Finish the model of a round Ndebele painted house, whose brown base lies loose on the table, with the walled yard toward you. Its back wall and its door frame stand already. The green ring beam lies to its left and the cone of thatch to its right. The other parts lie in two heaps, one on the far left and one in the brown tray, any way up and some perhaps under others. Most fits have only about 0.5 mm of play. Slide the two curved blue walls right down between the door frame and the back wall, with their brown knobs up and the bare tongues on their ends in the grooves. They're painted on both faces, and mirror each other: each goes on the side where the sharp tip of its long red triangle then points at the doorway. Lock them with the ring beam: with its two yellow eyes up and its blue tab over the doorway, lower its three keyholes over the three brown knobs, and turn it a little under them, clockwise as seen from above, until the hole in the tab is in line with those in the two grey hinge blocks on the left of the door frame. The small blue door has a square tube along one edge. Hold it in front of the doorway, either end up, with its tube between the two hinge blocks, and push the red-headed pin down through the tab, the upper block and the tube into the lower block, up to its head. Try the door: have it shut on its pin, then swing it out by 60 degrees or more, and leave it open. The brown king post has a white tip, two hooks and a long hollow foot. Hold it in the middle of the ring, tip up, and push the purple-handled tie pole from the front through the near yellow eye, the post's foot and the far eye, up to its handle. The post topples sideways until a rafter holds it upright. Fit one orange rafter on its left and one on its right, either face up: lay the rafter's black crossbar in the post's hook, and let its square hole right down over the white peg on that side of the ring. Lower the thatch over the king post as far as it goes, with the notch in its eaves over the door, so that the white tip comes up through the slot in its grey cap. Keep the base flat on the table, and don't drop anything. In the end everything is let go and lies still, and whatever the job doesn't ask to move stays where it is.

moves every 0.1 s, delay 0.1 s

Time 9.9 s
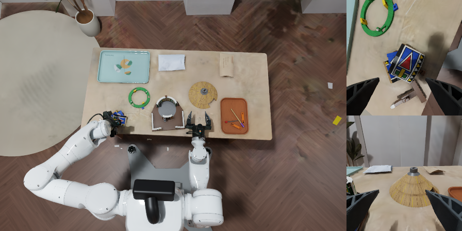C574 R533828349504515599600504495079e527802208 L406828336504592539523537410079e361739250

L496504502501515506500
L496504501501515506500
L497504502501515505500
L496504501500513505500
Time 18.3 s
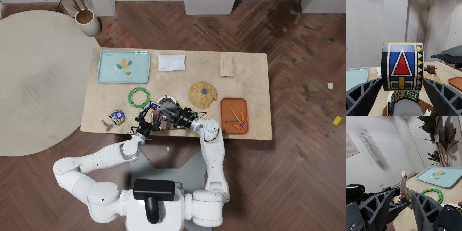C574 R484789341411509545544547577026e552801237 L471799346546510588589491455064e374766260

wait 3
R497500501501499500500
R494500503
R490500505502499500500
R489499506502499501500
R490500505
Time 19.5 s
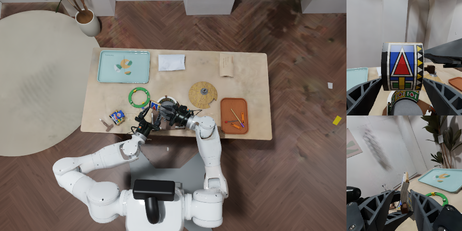C574 R478789344410507542541545579026e550800242 L471799347546510588589491455064e374766260

R495500503
R495500503
R496500502500500500473
R498500501500500500473
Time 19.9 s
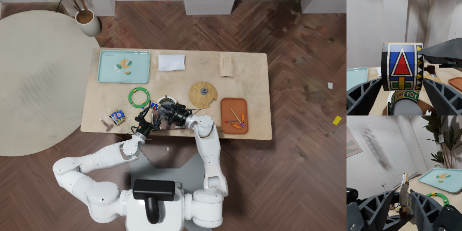C574 R476789345410508542541545580013e550800243 L471799347546510588589491455064e374766260

R499499500500500500487
R499499500500500500490
R499499500500500500490
R499499500500500501490
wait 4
L500501499500500500514
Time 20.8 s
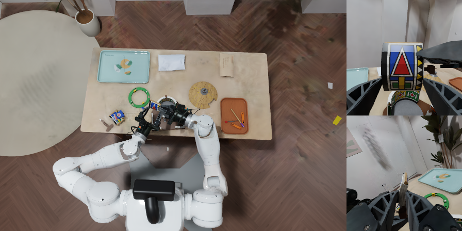C574 R476789345410508543541545579011e549800243 L471799347546510588589491455064e374766260

hold
L500501499500500500496
L500501499500500500489
L500501500500500500494
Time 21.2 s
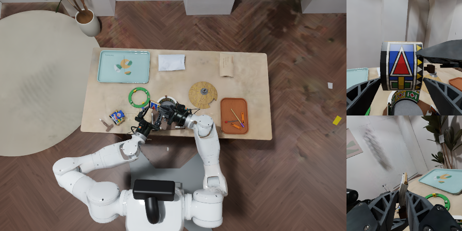C574 R476789345410507542541545580011e549800243 L471799347546509589589491455067e374766260

hold
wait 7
R501501500 L500500499500500500505
L499500498500500500505
R501502500501498497490 L497499495500500500506
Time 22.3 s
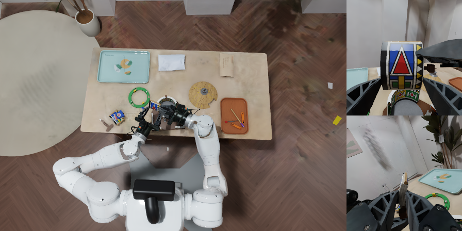C574 R476789345410507542541545579011e550800244 L472799346546509588589491455069e373766260

R502502500502496495490 L494498493
R503503501504493493490 L490499491499499501500
R504504501506491491490 L487500490
R505506502507489489490 L484501488497498502500
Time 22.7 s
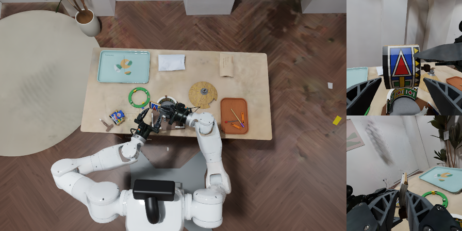C574 R477791345407514535537537585011e555796249 L470799342546510588589491454072e371764257

R506506502507488488490 L481502488495498502500
R506506503507488487490 L478504490493497503500
R506506503507487487490 L477504492492497503500
R506506502507487487490 L475504495491496503500
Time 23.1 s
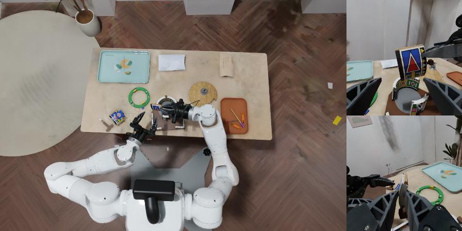C574 R479794345406528519526522594011e562789259 L463801337544520588590488458072e367758253

R507506503507488487490 L474504498491496504500
R506506502507488488490 L474503499491496505500
R506506502507488488490 L474502498491496505500
R507506502506488487490 L475502498491496504500
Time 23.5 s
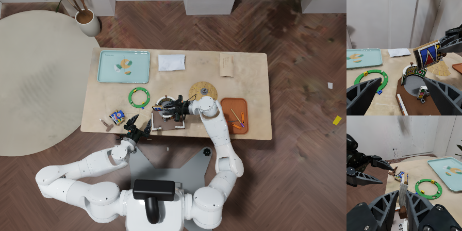C574 R482797345410542508513510599011e564781267 L455803335539534586592487464072e364752250

R507505503507488487490 L474502498490496504500
R506505503507487488490e504473522 L474502499490496504505
R506506502507487488490e504471521 L474501499491496504505
R509507503507488486490 L474502499491496505500
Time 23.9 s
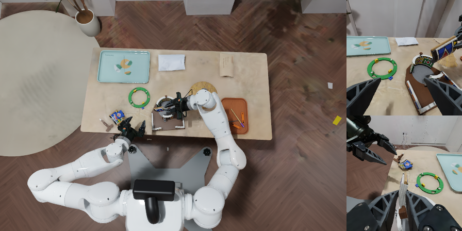C574 R484799346418557497496499600011e565772276 L446806334533549581594486470075e361745246

R508507502507488486490 L474502498491496505500
R505505502507487488490 L474502499491496504500
R505505502506487488490e496475516 L473502499491496504500
R506505502506488488490e498473515 L472502499491495505500
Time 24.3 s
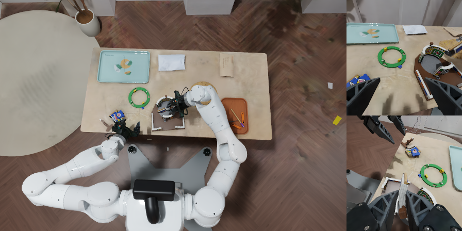C574 R487803347431572490477492597011e564764282 L437809331526563573596487476076e360740243

R508506503507488487490 L472502499491495505500
R508507502507488487490 L472502500491496505500
R505506502507487487490 L471502500491496505500
R505505502507487487490e494476511 L471502500491495504500
